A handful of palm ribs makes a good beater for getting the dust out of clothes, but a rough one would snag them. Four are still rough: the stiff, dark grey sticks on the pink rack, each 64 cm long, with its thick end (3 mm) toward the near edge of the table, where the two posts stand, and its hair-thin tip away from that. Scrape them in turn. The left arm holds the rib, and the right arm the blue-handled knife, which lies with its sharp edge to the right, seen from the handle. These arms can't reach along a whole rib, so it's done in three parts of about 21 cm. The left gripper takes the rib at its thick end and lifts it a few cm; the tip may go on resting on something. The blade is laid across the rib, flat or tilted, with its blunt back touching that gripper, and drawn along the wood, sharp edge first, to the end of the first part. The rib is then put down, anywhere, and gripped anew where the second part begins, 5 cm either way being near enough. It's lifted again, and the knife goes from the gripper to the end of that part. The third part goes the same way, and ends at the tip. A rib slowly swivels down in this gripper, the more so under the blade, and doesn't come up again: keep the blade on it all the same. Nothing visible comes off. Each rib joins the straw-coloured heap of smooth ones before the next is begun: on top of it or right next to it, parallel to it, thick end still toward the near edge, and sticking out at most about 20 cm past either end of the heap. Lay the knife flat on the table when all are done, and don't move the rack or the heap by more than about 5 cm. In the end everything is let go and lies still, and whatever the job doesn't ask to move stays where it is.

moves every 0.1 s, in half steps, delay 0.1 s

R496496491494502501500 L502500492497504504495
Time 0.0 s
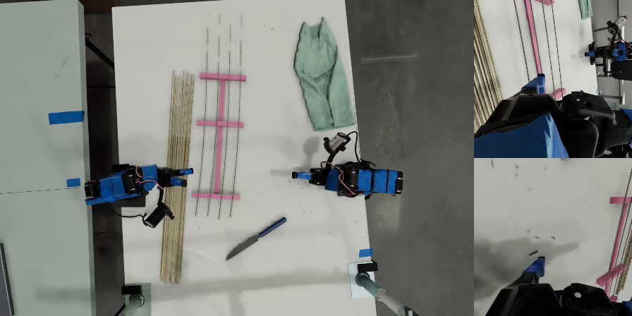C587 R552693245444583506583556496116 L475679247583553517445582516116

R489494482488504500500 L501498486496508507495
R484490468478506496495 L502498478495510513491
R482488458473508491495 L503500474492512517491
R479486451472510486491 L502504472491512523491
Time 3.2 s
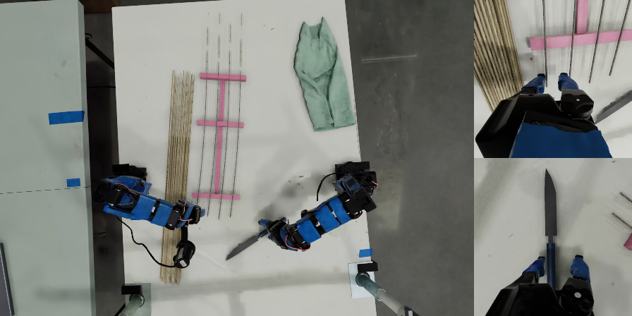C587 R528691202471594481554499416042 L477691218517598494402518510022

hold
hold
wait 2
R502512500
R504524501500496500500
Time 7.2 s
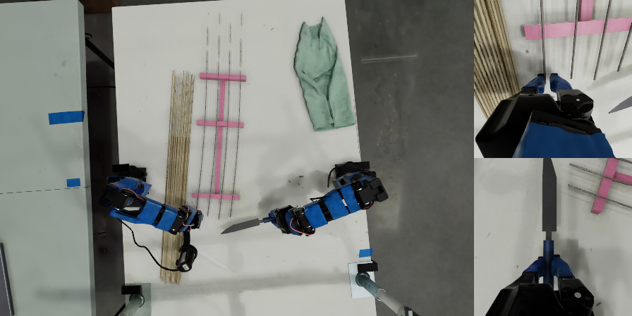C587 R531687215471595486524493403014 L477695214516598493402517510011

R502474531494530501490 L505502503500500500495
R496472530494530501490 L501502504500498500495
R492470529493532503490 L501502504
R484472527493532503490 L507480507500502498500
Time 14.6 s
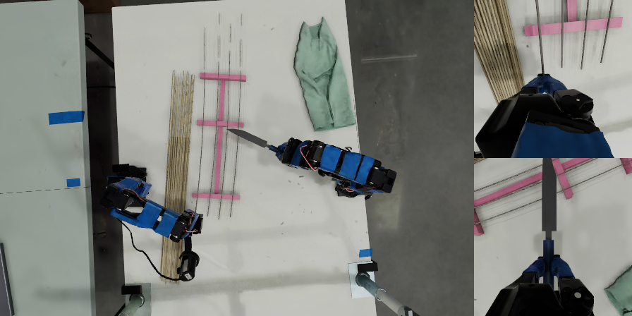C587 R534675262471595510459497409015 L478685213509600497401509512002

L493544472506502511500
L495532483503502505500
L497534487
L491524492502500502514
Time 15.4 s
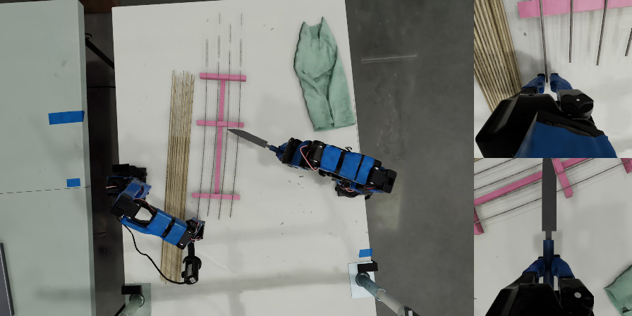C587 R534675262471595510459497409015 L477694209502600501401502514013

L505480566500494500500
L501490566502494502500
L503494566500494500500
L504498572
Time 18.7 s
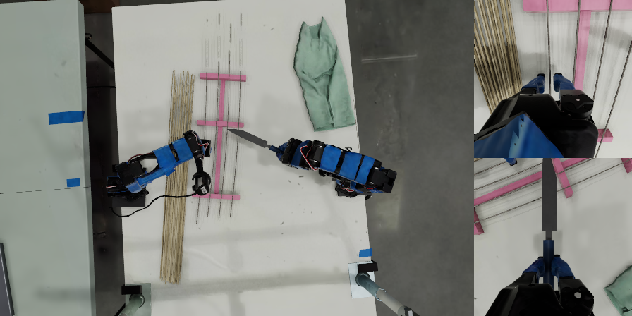C587 R535675262472595510459497409015 L481693264502600500400502505017

L501518504500498502495
L505508497500500502495
L509502496500500500492
L513500497500500500495
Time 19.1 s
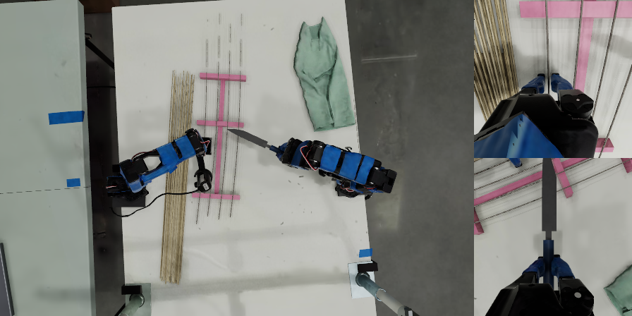C587 R535675262472595510459497409015 L481696265501600500400501504013

L509500498500500500495
L503500496500500502495
L503500496500500500495
L503500496
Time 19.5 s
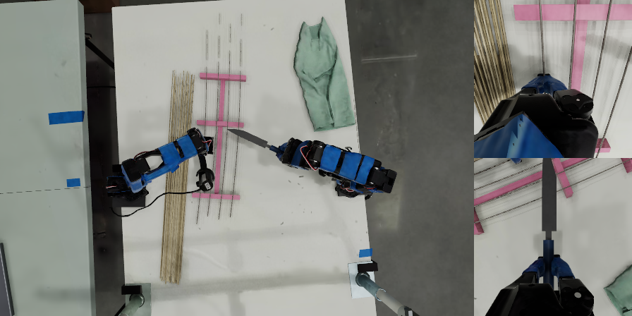C587 R535675262472595510459497409015 L483696266502600500400502505002

L503500496
L503500496
L502500498500498500506
L503480495500500498500
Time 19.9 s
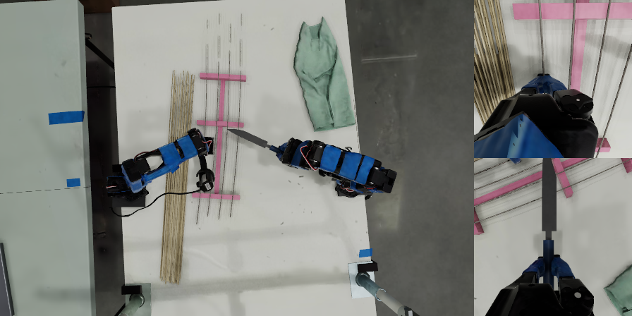C587 R535675262472595510459497409015 L483696265502600500400502505002

L504462491503502496500
L513460468504508489500
L521464445508512483500
L513478454504512489500
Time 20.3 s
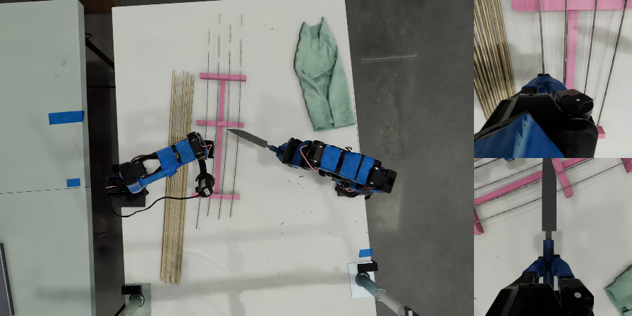C587 R535675262472595510459497409015 L484691261505600502400505507002

L515484454505512487500
L518484442503512484500
L516484440501514484500
R488500489 L516484440501516484500
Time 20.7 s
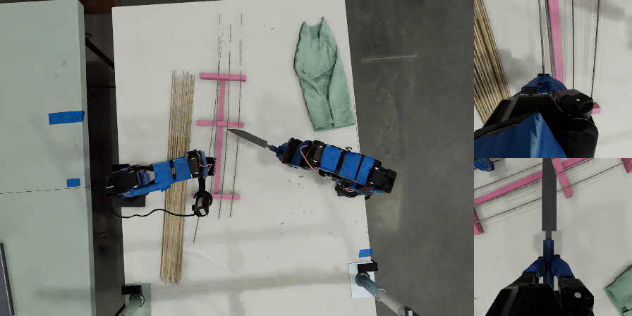C587 R535675262472595510459497409015 L487687250513599503402513515002

R478500477497498504490 L520482433499516484500
R479500475497496504490 L519482438499516484500
R474502466495496503490 L518482440497516483500
R464504454495494505490 L519480435495516483500
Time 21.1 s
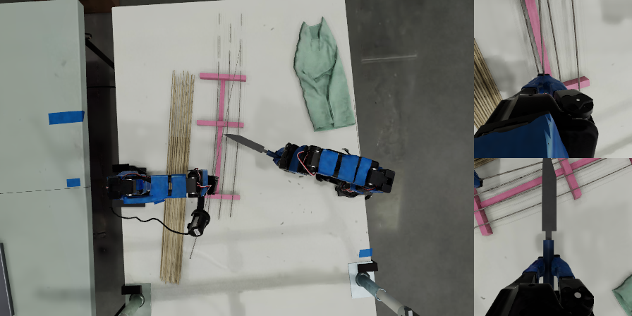C587 R532674258470595508459494409015 L490685238523597501406522525002

R470504459495494503490 L515484444497514485500
R466504456495494503490 L515486456497510487500
R460504445493494503490 L512490460496508489500
R471506453496494499490 L510492469498508491500
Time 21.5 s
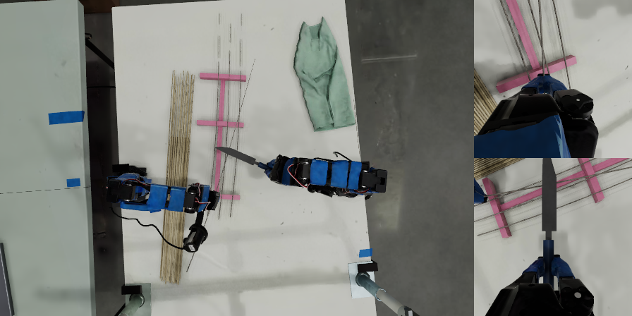C587 R525675249467594503462490408015 L493682228531595496410530532002

R468504455496494501490 L503500486
R465506450496494499490 L501506496500500500500
R469506453496492499490 L500506500
R475506462 L500506500
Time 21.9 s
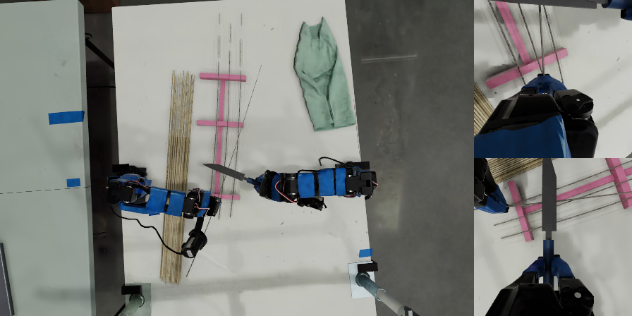C587 R518675239466594498466486407015 L494681225534594494412534534002

R478504467498496502490
R479502471
R486504479498498500490
R491508482
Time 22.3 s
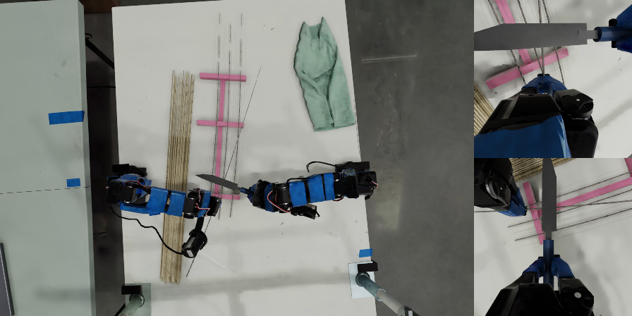C587 R514675233466594495468484407015 L494682225534594494412534534002

R499510484
R499510485498500500490
R499510485
R497510485497498504490
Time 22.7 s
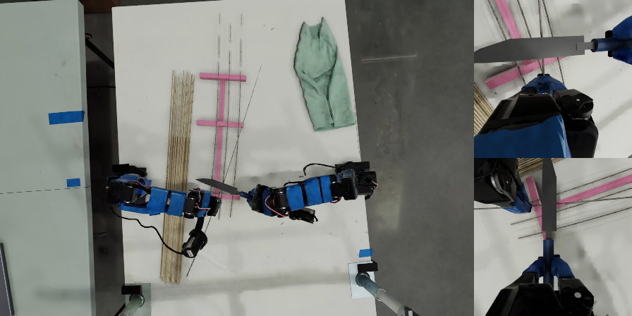C587 R514677230467594495467483407015 L494682225534594494412534534002

R497510485
R498504489
R497498493
R496498497
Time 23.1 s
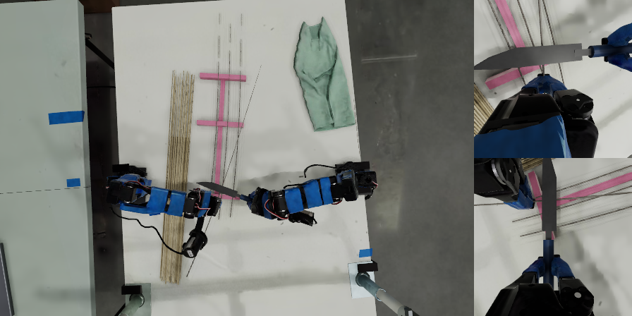C587 R514679228468595494468483407015 L494682225534594494412534534002

R496498499
R496498497
R496498499
hold
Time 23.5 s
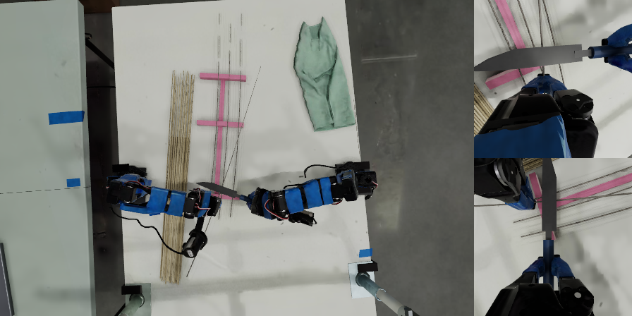C587 R514679228467594494468482407015 L494682225534594494412534534002

hold
hold
R502512488498500500490
R504522478
R508518471496500501490
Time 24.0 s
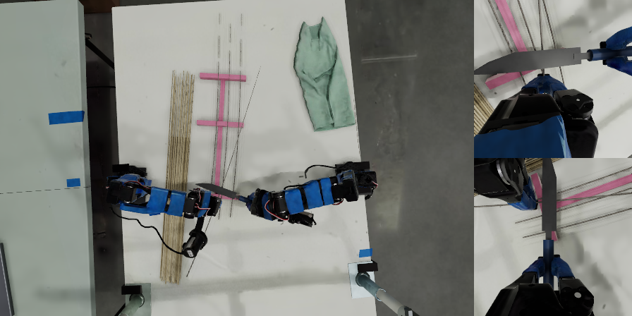C587 R514680227466594493468481407015 L494682225534594494412534534002

R506506471496502501490
R505504476
R505504487498500500490
R509504514502500498490
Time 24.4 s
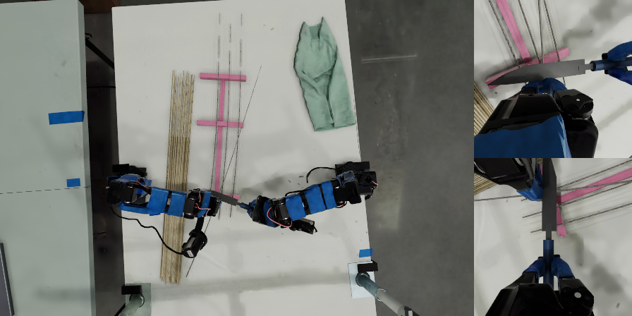C587 R515681222465593490467478408015 L494682225533594494412533534002

R513502537507500497490
R517500557507504495490
R519500567507508497490
R521502569505512497490
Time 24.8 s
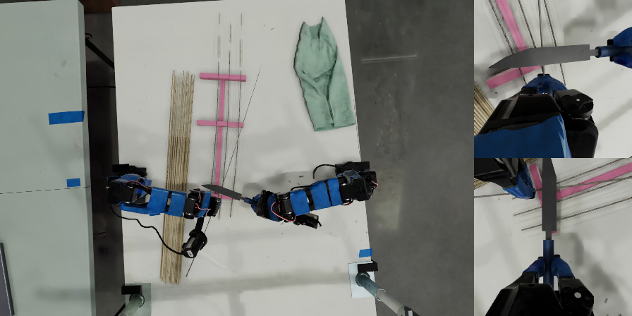C587 R518681228466594493466481408015 L494682225533594494412533534002

R521504568505512497490
R519506565505512497490
R521508566505512495490
R521508566505512495490
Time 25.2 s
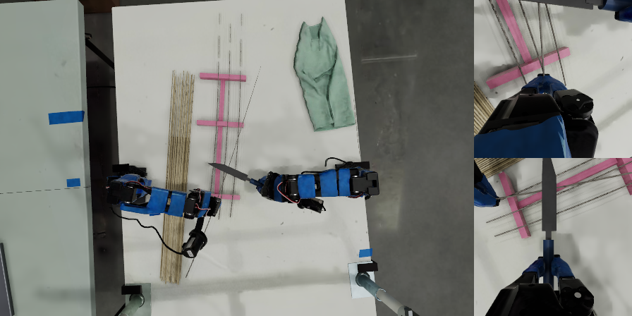C587 R522681242467594500459485410015 L494682225533594494412533534002

R521508568505512495490
R521510566505512495490
R519510565505512497490
R521510566505512497490
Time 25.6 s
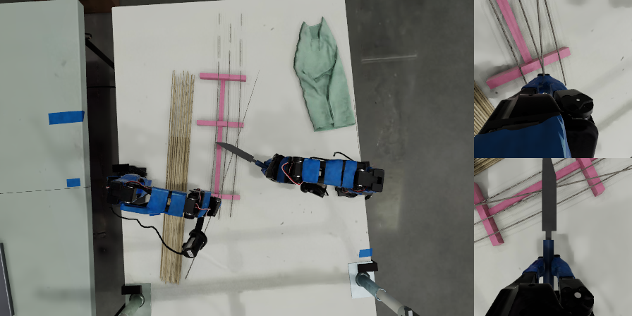C587 R526683253469595505452489413015 L494683225533594494412532534002

R524510564505512495490
R520488553503510495490
R512466539503506496490
R521464539507498497490 L490496508499494504500
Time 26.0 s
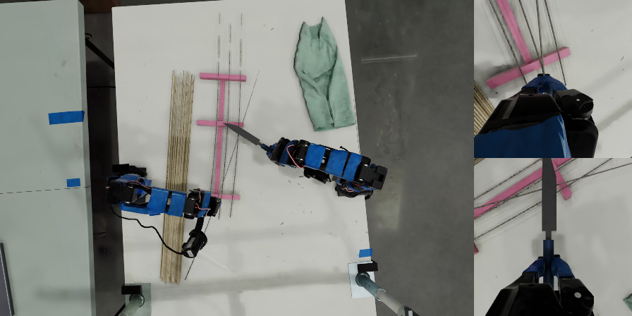C587 R529682264471595510447493416015 L494683225533594494412532534002

R532472545509490496490 L480494518500486510500
R539478549510488492490 L471492523499480514500
R543482552512488492490 L464496527498476518500
R534488544509490496490 L461498529498474520500
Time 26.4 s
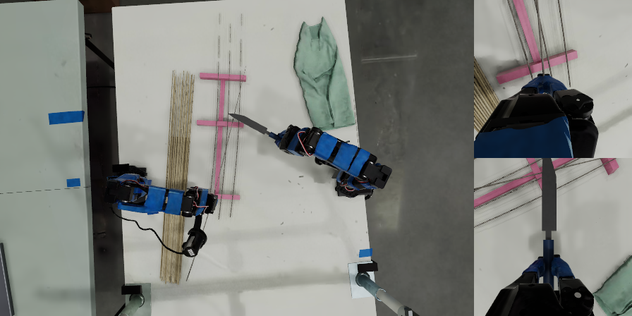C587 R535676273473595514454500411015 L490681228527596496407527525002

R528494532505494495490 L461498531500472520500
R519500516501496494490 L463514533501476525500
R509500506 L464530536501478527500
R504500501 L477554532501488525500
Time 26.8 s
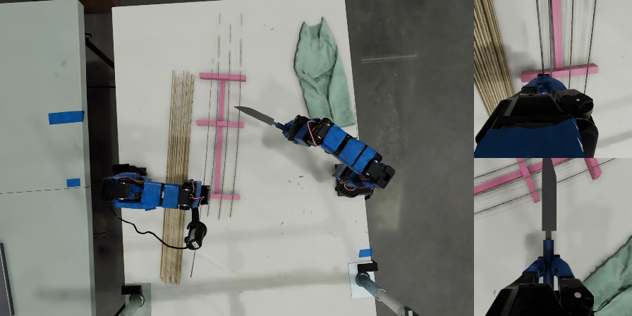C587 R539675278474595517458505409015 L483683234514599499401514509002

R506502501 L491568525500500518500
R506502501 L497548516500502512500
R504500501 L493532503500502508500
R504502501 L497532493
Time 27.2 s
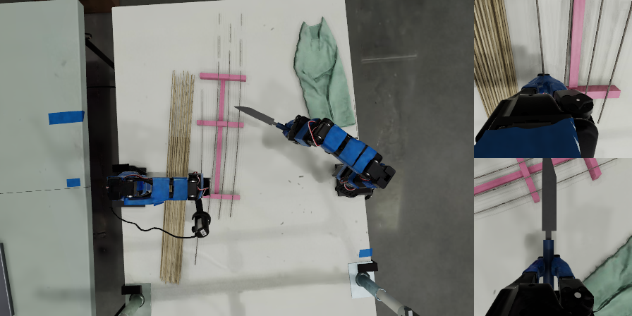C587 R539675278474595517458505409015 L481692238503600500400503505002

L493524494499502504514
L492508498500502502511
L496482511500502500509
L497464524
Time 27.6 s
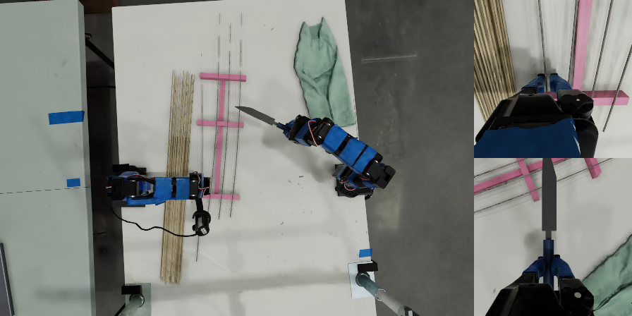C587 R540675278475595517458505409015 L480696238502600500400502505012

L501468547500500500500
L503482568
L499490563500496502500
L499496565
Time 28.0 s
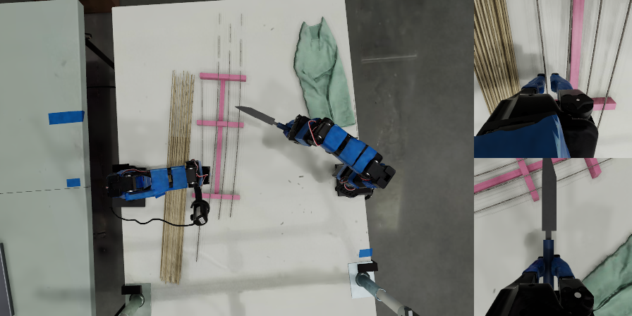C587 R540675278475595517458505409015 L481690247504600501400503506013

L498502571
L497504577499494504500
L497504575499494504500
L496506569
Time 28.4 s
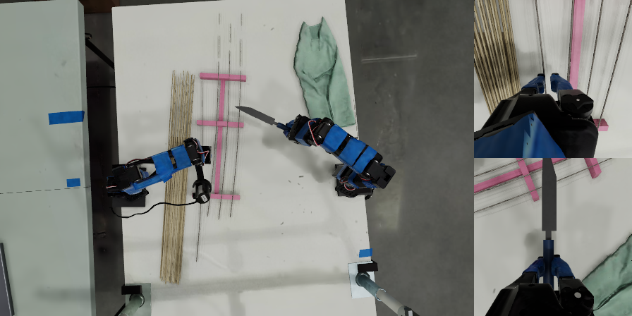C587 R540675278475595517458505409015 L482690261503600501400503505013

L496506558
L495504546498498502500
L494504527
L496504522498498502505
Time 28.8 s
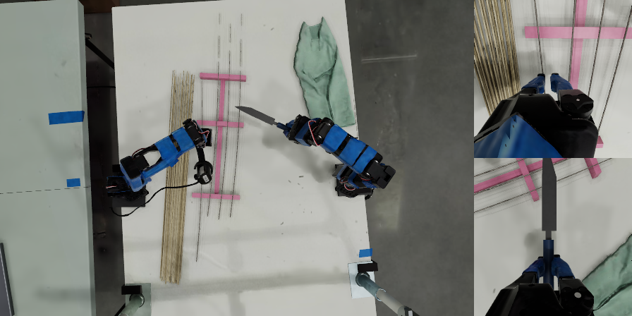C587 R540675278475595517458505409015 L482690271503600501400503503013

L498502522500500502505
L498502522
L496502520
L496504518
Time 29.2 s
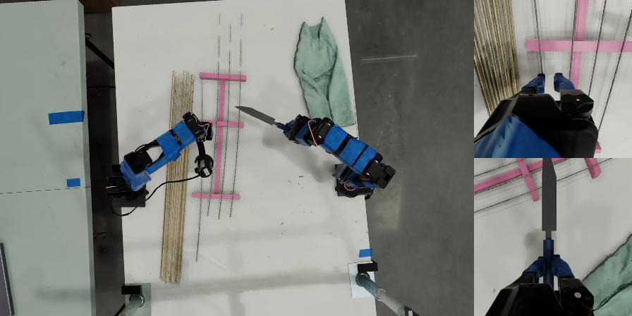C587 R540675278475595517458505409015 L482691275504600502400504502018

L495504515
L495502515
L497502516
L496504509
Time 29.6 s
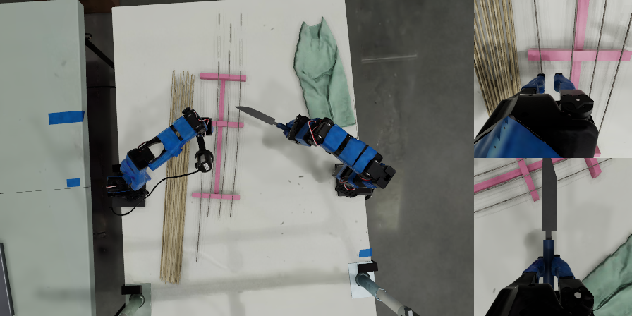C587 R540675278475595517458505409015 L482691278504600502400503502018

L498502502
L496502499
L496502499
L496502499
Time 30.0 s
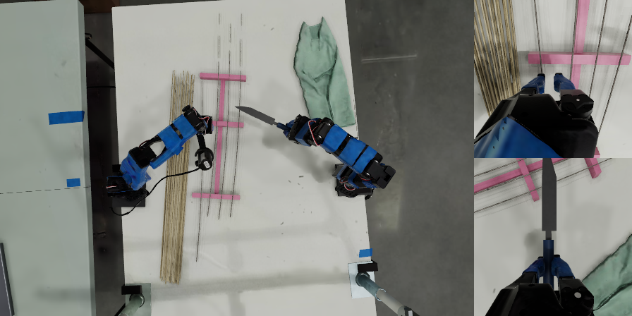C587 R540675278475595517458505409015 L482691279503600502400503502018

hold
hold
hold
hold
hold
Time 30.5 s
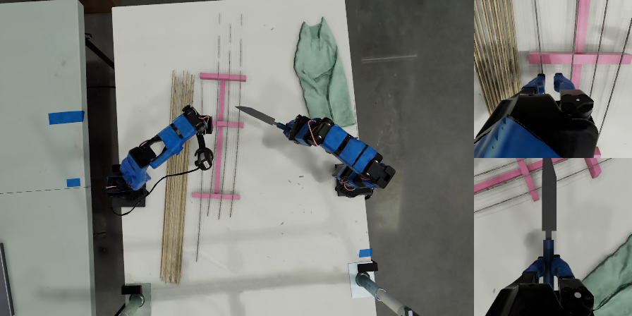C587 R540675278475595517458505409015 L482691279503600501400503503018

L493510503500494500500
L487518503500488500500
L489524502500490500500
L495524503500492498500
L504514499500496498495
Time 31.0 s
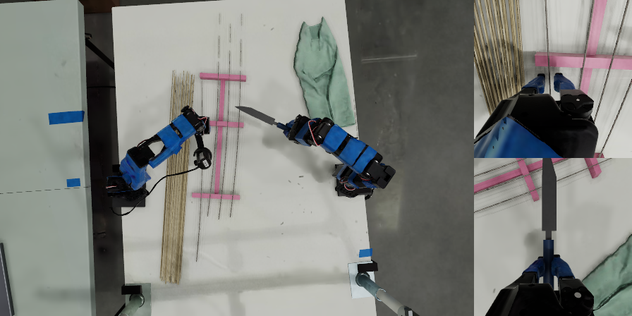C587 R540675278475595517458505409015 L479695279500600499400500500018

L511504496500498500495
L515498497500500498492
L516500499502500498494
L511500496500500500494
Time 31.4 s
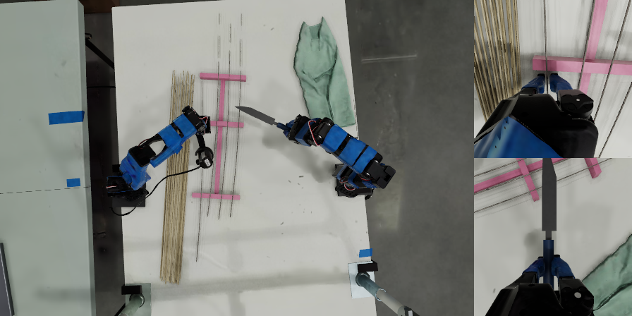C587 R540675278475595517458505409015 L481696280502600500400502498011

L507500495500500500495
L505498497500500498495
L505498497
L505498497
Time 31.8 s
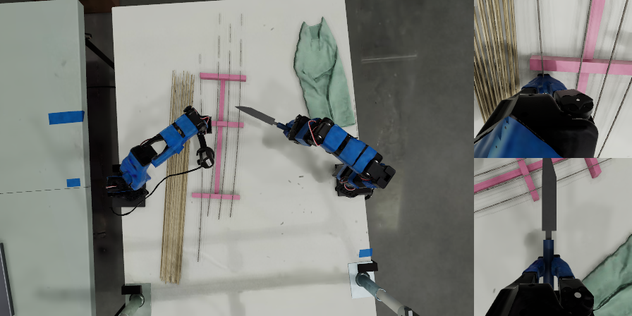C587 R540675278475595517458505409015 L481697280501600500400501498002

L504498499
hold
L505478495502500498506
L506458491503500496500
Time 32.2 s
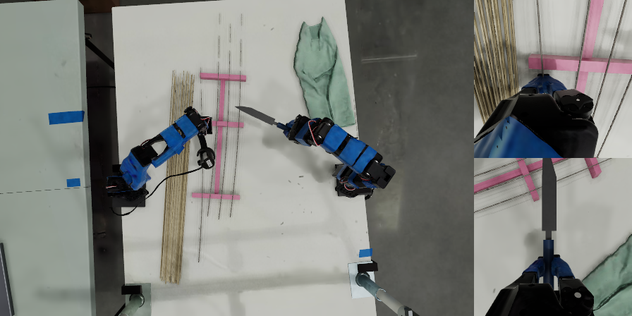C587 R540675278475595517458505409015 L481696279501600499400501498002

L513458466508508491500
L518470442509512486500
L515482446506512489500
L515484446507512487500
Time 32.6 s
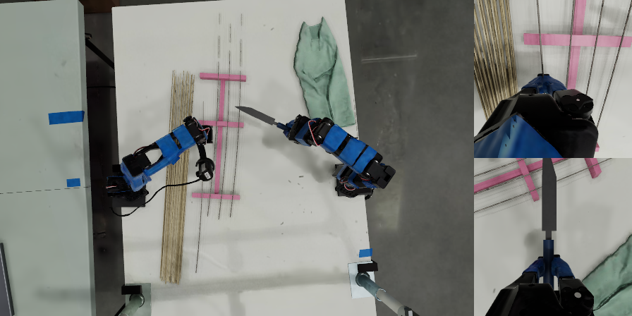C587 R540675278475595517458505409015 L483690272506600503400505502002

L517486438507512485500
L515486436505514487500
R491502484498498502490 L515484436503514484500
R482502468 L518484430504514482500
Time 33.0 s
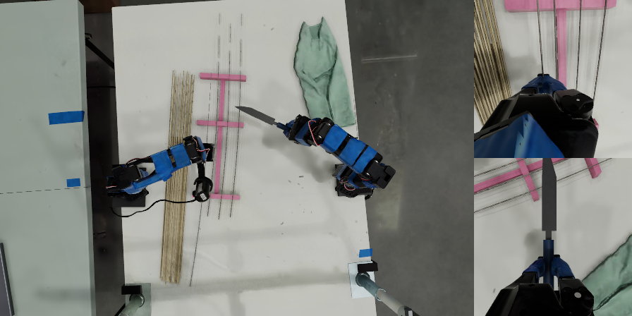C587 R540675278475595517458505409015 L486688260514599505401514510002

R480504465497496504490 L517486434501514484500
R475502454497494505490 L515488434499514485500
R468500445495494505490 L516486430497514483500
R466498444494494507490 L515486434497514485500
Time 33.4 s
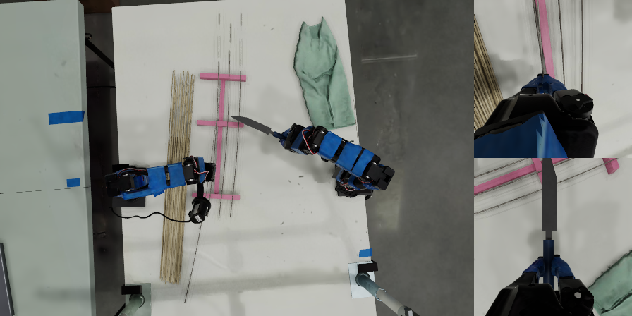C587 R536676270475596512460501408015 L489685247525597504404524517002

R464498444494494507490 L515484436497514485500
R459498439494492509490 L517484434495514483500
R461498443494492509490 L517484438495514485500
R463498441494494507490 L510490449496512489500
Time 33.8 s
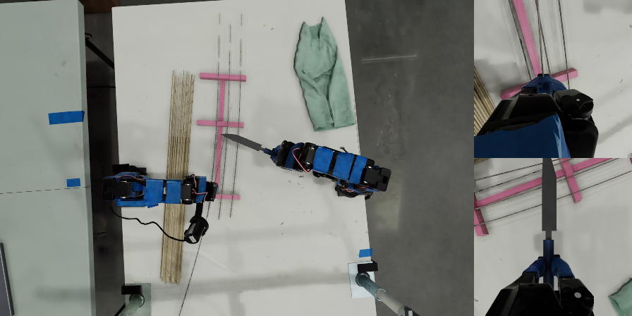C587 R529676258471595507464496407015 L492682232535594497409534526002

R462500435493494503490 L509494457496510491500
R467500440493492503490 L509494465495508493500
R469500441494492501490 L504500480499506496500
R468500436494494501490 L503506495
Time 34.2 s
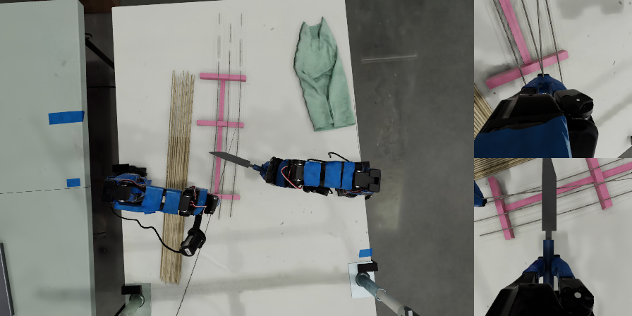C587 R522676248468595502467491406015 L494681226539592494413539529002

R469500443493494503490 L500508500
R473500450496494501490 L498506498
R478500457 L498504500
R481500462498496502490
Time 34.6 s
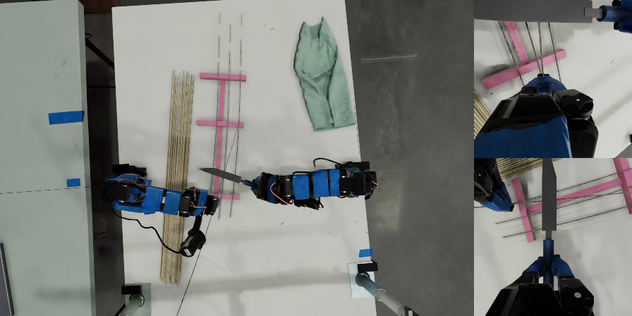C587 R517676238468595498470487405015 L494681226540591493413540529002

R486500471498496502490
R491498482
R497502483
R500506482498500502490
